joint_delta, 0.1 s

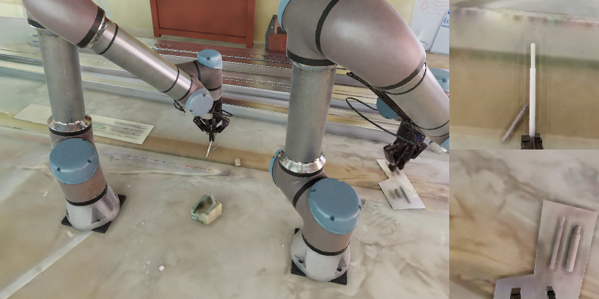R joints 37 -93 133 -130 -90 100, 330 -552 71, -1 0 -100, 46 -89 -1, 24. L joints 39 -80 126 -135 -90 -55, 380 64 39, -1 0 -100, -7 100 0, 4. Camera -533 -204 795, 74 18 -65, 23 -97 0

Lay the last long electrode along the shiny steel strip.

R506497495506500497499 L500495497507499500496
